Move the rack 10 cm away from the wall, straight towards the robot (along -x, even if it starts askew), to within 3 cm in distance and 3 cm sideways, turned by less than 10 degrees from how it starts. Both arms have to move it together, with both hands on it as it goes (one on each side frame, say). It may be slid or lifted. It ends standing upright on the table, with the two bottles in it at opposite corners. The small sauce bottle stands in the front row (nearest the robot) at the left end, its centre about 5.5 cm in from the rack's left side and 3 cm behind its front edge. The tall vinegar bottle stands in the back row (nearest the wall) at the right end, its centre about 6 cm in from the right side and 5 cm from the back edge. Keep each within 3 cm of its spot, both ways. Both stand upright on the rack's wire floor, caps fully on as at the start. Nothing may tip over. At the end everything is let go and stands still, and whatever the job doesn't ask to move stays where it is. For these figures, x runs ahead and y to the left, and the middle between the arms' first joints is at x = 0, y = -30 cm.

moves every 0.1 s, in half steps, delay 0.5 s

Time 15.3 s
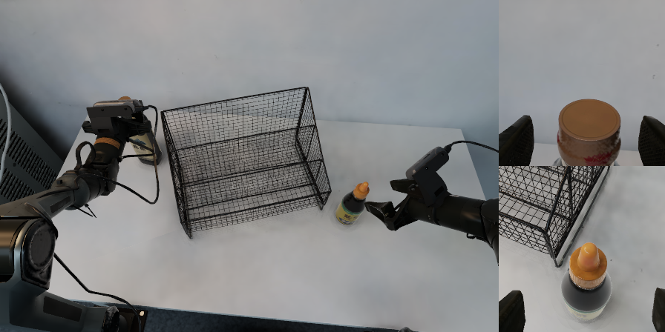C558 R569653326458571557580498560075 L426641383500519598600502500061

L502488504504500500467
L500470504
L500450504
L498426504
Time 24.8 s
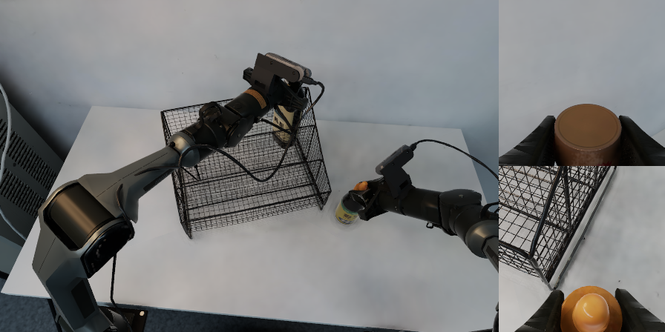C558 R561665336457571556579499561029 L524619382561519577578502437033

L500520500
R500484500 L498510500502500498523
R500468500 L498504500500500498523
R502444502 L498506500500500498519
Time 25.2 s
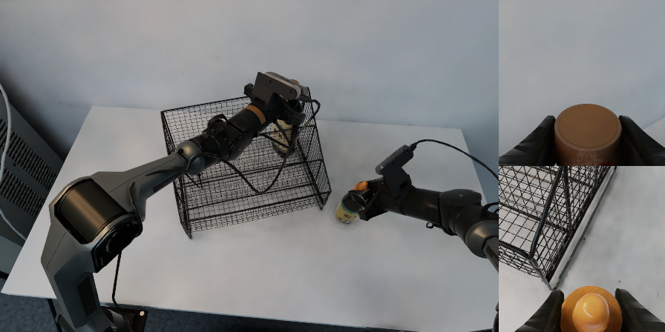C558 R561665336457571556579499561029 L524629382562520576578501437033

R503422506 L496538500491500507500
R509400513504502502490 L489560495483498514500
R520392516506504501490 L483560488481498516500
R522402516504504500490 L478552484481498514500
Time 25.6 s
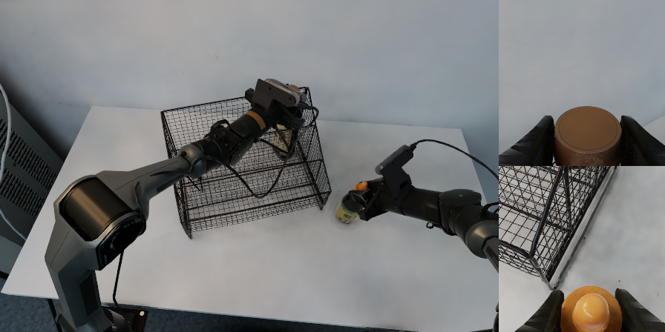C558 R561665335458571556579499561029 L525629382563515576577502436044

R522400516504504500490 L476538482485498511500
R517396514 L478534480485500511500
R515388513506504501490 L478532478485500511500
R511412509506504501490 L483540486485498511500
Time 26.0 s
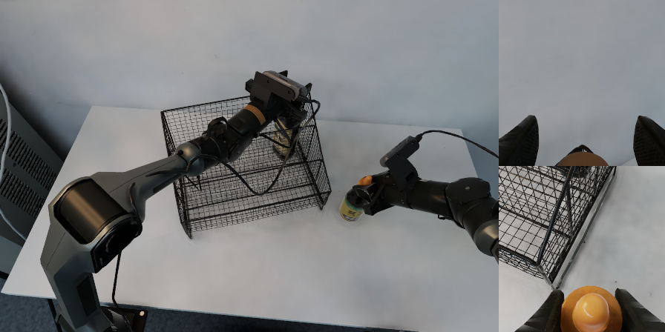C558 R562657335458572555579499561029 L525623381564509576576502436055

R503412508506504499490 L476540484485498511500
R497404506506504499490 L470540483485496511500
R491390507506504499490 L466536479483496512500
R490412505506502499490 L473538486485496511500
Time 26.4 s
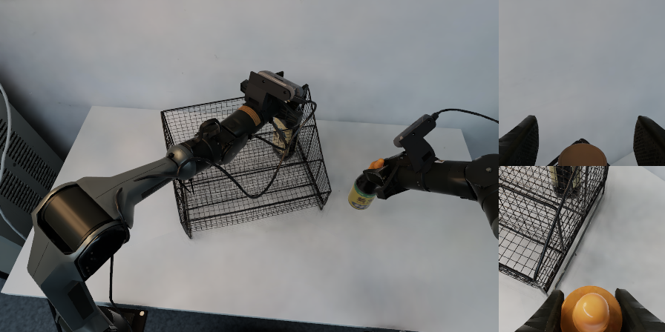C558 R564644338459573555579499562029 L523620378564510576576501435055

R468426499506500501490 L453540486481492514500
R449434493504498502490 L432542482479490514500
R433428490504498504490 L415540476477488514500
R451434493506500503490 L436544484479490512500
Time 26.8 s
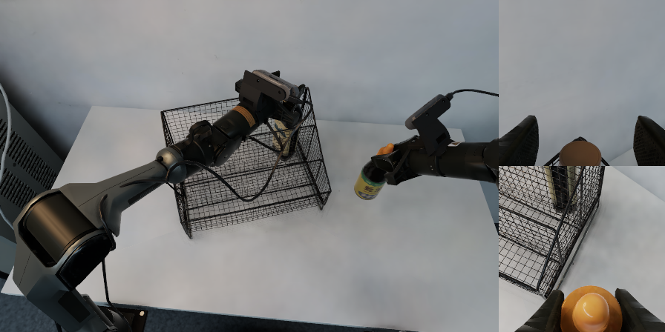C558 R565633339459573555579498561029 L520617375564510576576501435055

R447440493506500503490 L436548484479488514500
R439446492506496503490 L426554483477486514500
R427444491508496503490 L410554480475484514500
R445450495509498505490 L430554486477488512500
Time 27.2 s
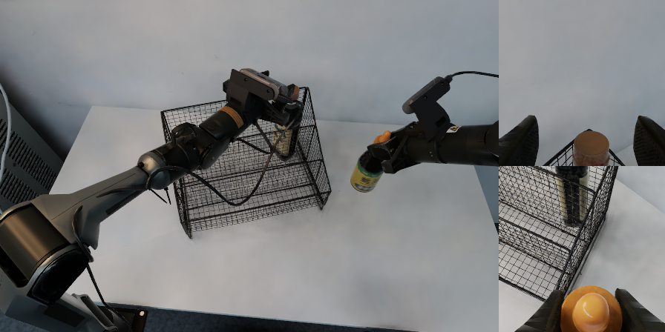C558 R559625339458574553578499563029 L513613371562513577578501437055

R443454497509500505490 L432554484477488512500
R438454500510500503490 L426556481475486514500
R424454501512498503490 L412556478473482515500
R444458505511500505490 L432554482477486512500
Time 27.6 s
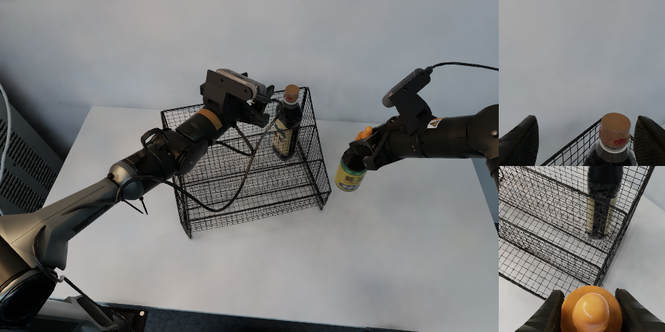C558 R548620337456574551575500566029 L502611368557516580582500442055

R442462507511500505490 L432556482477486512500
R434464508511500505490 L424556479475484512500
R422462507511498505490 L411556474473480513500
R442462507511502507490 L432554480475484510500
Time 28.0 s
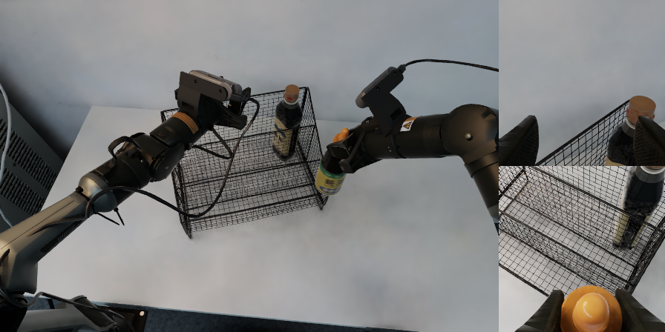C558 R537617334453575548572500569029 L490611364551521583585499448055

R440462508511502507490 L432556478475484510500
R432464506511500507490 L423556475475482512500
R420462505511498509490 L411556470473478513500
R440462508509500509490 L431554476477484510500
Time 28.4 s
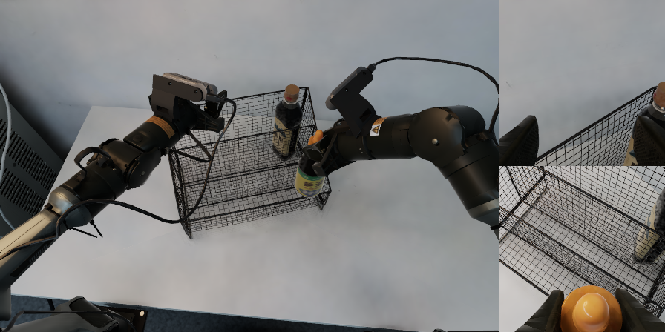C558 R526617332452575546569500573029 L479610361544525586589499455055

R438462508509500509490 L431554476475482510500
R432464506511500509490 L425554473475480510500
R420466503511500509490 L414554466473478511500
R442466505509502509490 L435554474475484508500
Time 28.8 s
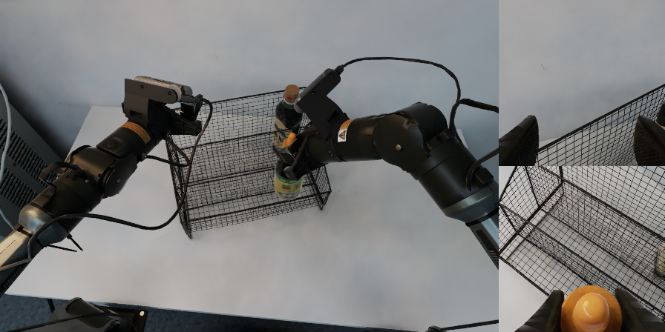C558 R514617331451575544566499575029 L467609357536530588593499463055

R440466508509502509490 L435556472475482510500
R432468506511500511490 L431554468475480508500
R434470508511500509490 L429554467475478508500
R426476507509500511490 L422552465473476509500
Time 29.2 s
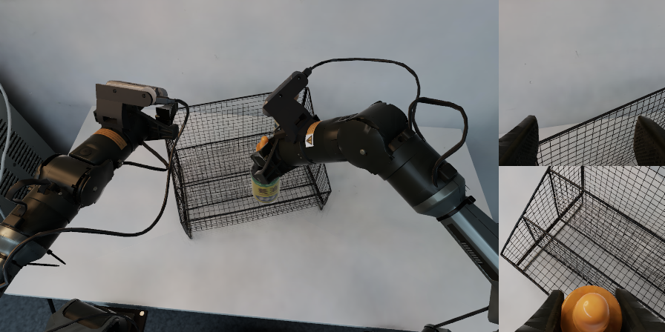C558 R503617329449576542563500577029 L456609353527533590596499472055

R427478511509502511490 L422552463473476509500
R443474513509504513490 L437552470474482506500
R449472517511504513490 L447550473476484506500
R456470520511502513490 L456548476476486504500
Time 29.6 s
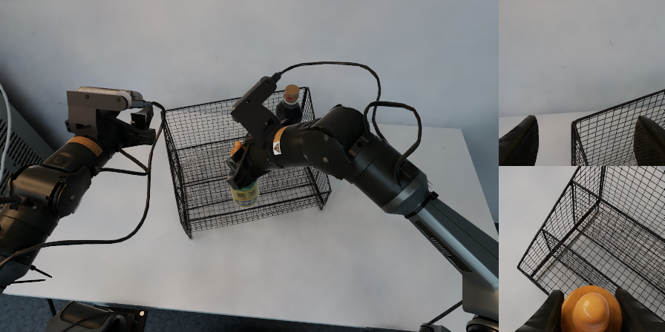C558 R492619327449576540561500579029 L445609349517537591598501481055

R458468522511502513490 L458548476476486504500
R470464519511504513490 L470546483478490504500
R474462519511504513490 L476544484480492502500
R476460518511504513490 L479542486480492500500
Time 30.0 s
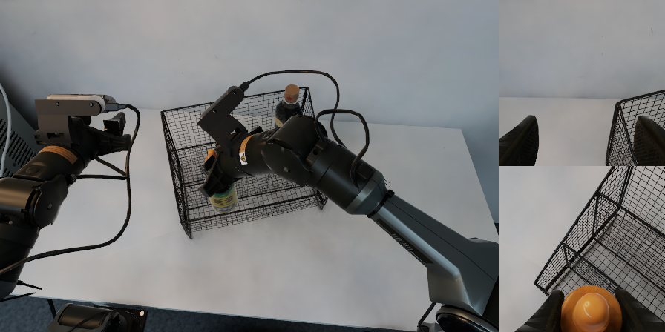C558 R482623326448577539560500580029 L434609344505541591600504493055

R476458518511504513490 L476540484480492502500
R478458518511502513490 L479540486480492500500
R482458518511504513490 L485540487482494500500
R482458518511504513490 L485540489482494500500
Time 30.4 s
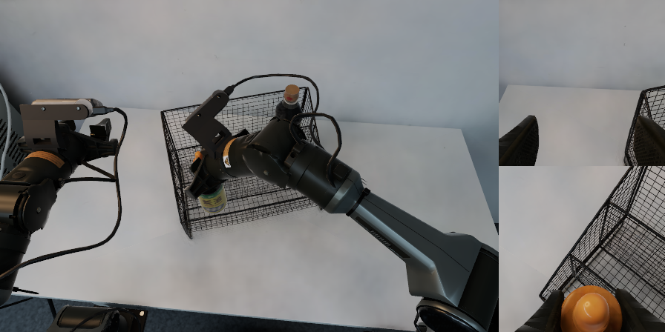C558 R477625327448576539560500580029 L428610341498544590600506499055

R479458516511504513490 L485540487482494500500
R479458516509502513490 L483542488482494500500
R485456515509502513490 L489540489482496500500
R489454515509504513490 L493542493482498498500
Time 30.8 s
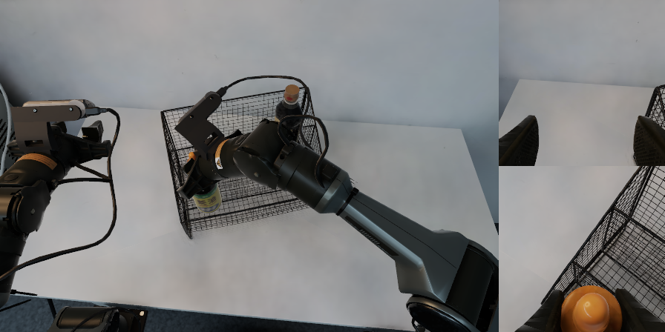C558 R474626328448576539560499580029 L425609339494545589600507503055

R493452515509504513490 L497542494482498498500
R493452513509504513490 L498542496484498498500
R493454513509504513490 L500540496484498498500
R493454513509504513490 L498540496484498498500
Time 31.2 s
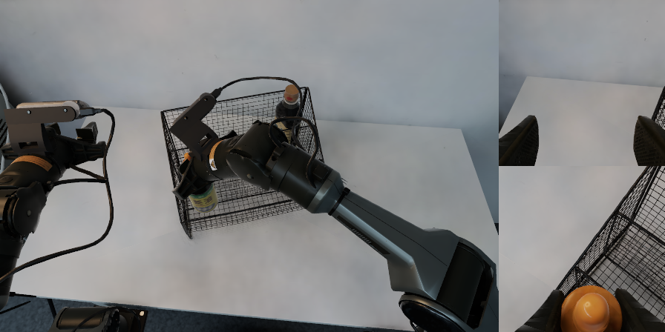C558 R472627328448576539559499580029 L423609338491545589600508506055

R495460511509502511490 L498538496486498497500
R499470508507502507490 L500528498490500499500
R502482504 L500518498494500501500
R504488502 L500508500
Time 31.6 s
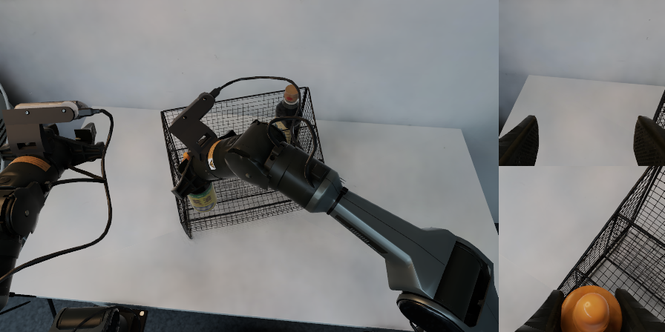C558 R471627329448576540559499580029 L422610338491546588600508506055

R502492500 L500504500
R502494500
hold
hold
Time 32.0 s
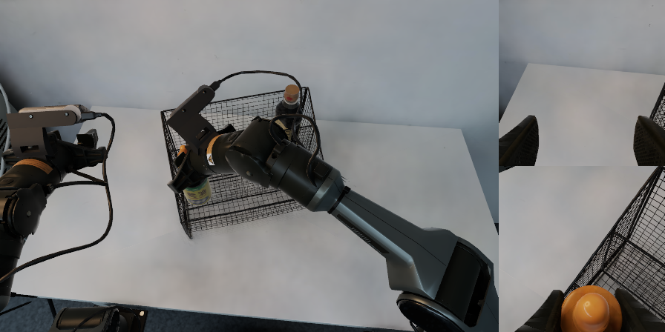C558 R470623330445572543560499580029 L422613337491550586600507506055

hold
hold
hold
R500508502
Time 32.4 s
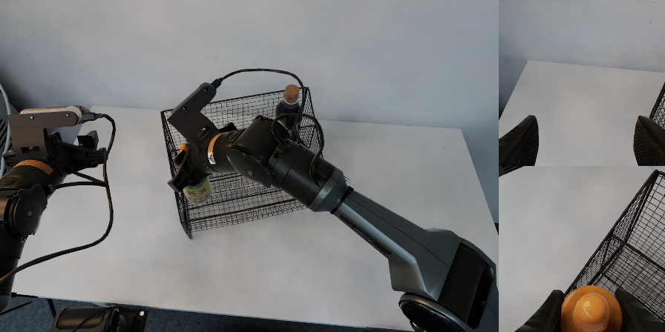C558 R470622330445571543561499579029 L422613337491551586600507507055

R500516502
R500530500
R500544500
R500558500
R500566502
R498574502
R498578502
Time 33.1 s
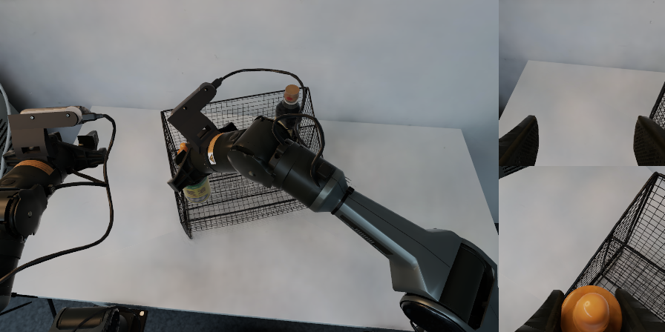C558 R470622330444571544561499579029 L422613337491551586600507506055

R498578502
R500580502
R498578502
R498578502
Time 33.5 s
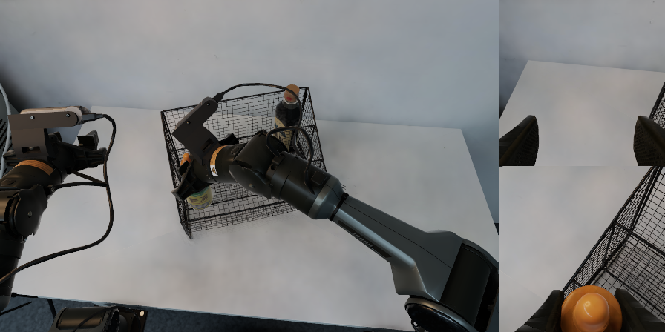C558 R470631330445571543561499580029 L422613337491551586600507506055

R498572502
R500568502
R500556500
R500546500
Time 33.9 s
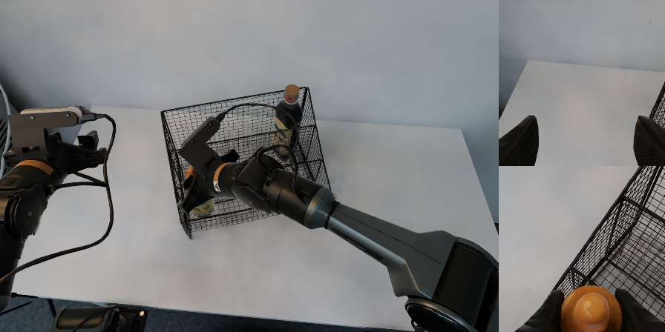C558 R470642330444571544561499580029 L422613337491551586600507506055

R500534500498498498528
R502528500498498498528
R502524500498500496523
R510532497493500493500
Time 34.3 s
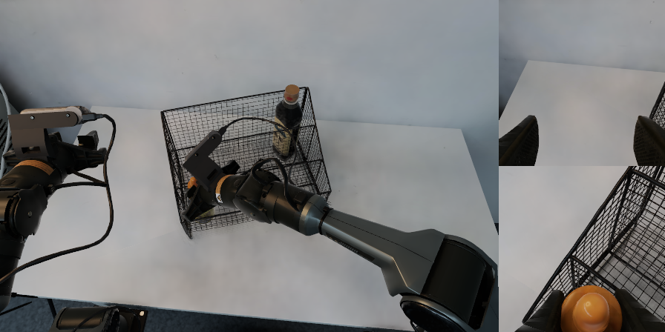C558 R470650330444570544561499580029 L422613337491551586600507506055

R512536495491502493500
R512538495491502491500
R512536497493502491500
R519516492493502491500
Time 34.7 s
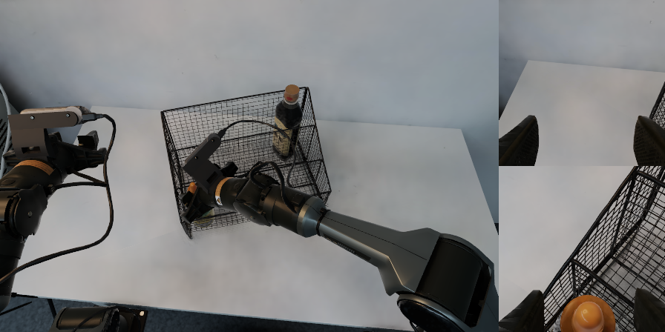C558 R469651330442568545560498580054 L422613337491551586600507506055

R523496486493502493500
R528466481495500494500
R530438479
R530428479
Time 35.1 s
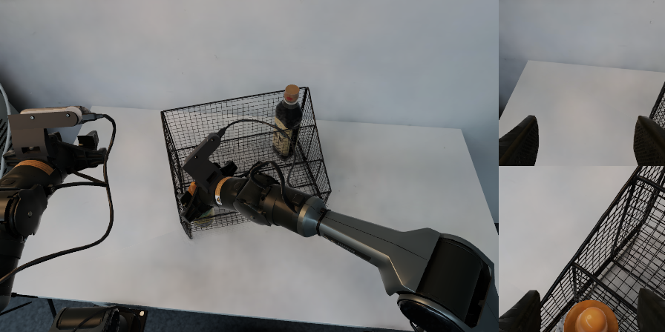C558 R468651330441567545560499580056 L422613337491551586600507506055

R526428481
R521438484
R517448486
R513460489
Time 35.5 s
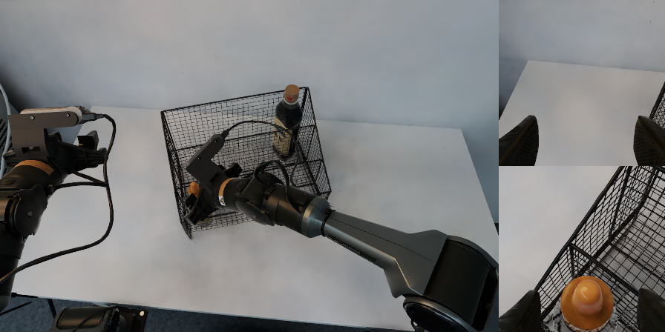C558 R472650328445571543560499580056 L422613337491551586600507506055

R511468491
R505476493
R502484496
R500488498
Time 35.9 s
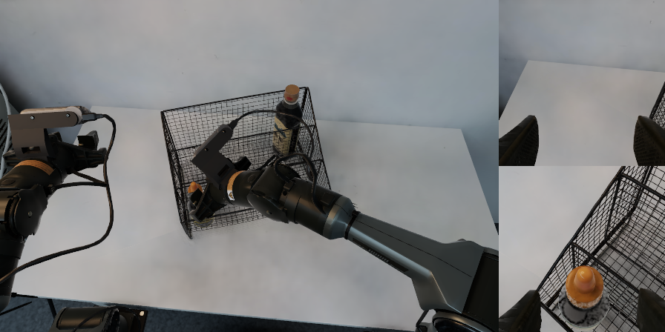C558 R476640326445571543560499580056 L422613337491551586600507506055

R500488498
R500488498
R500488498
R500490498
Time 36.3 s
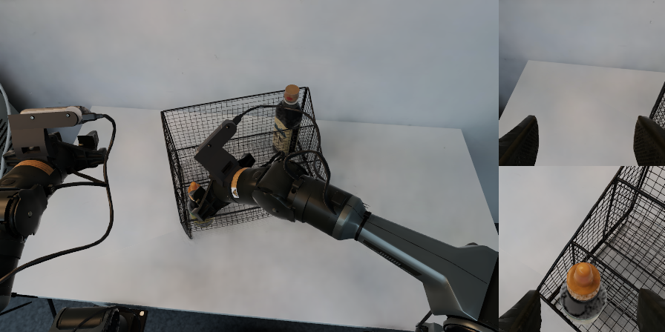C558 R478637325445572543560499580056 L422613337491551586600507506055

R500494498
hold
hold
hold
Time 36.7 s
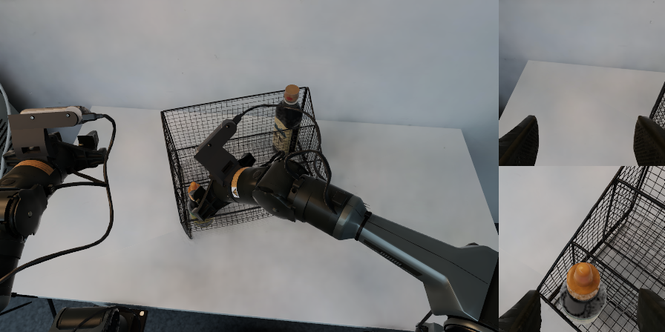C558 R478636325445572543560499580056 L422613337491551586600507506055

hold
hold
hold
hold
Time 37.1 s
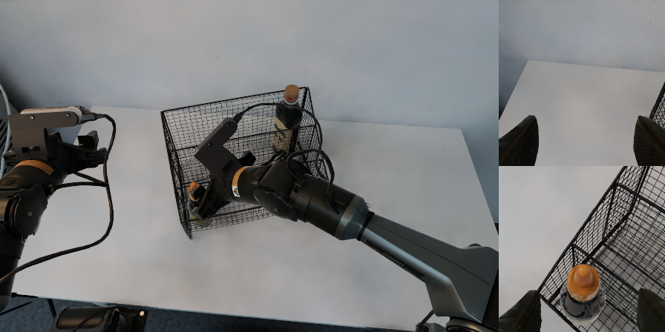C558 R478635325444571543560499580056 L422613337491551586600507506055

hold
hold
hold
hold
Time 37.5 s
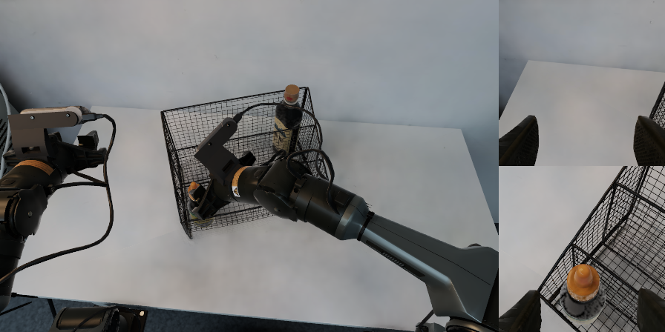C558 R478635325444571543560499580056 L422613337491551586600507506055

hold
hold
hold
hold
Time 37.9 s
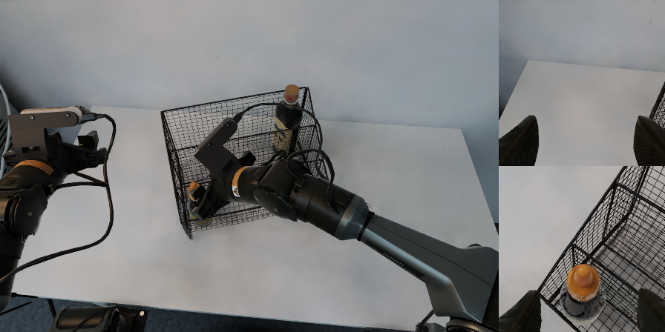C558 R478635325444571543560499580056 L422613337491551586600507506055

done
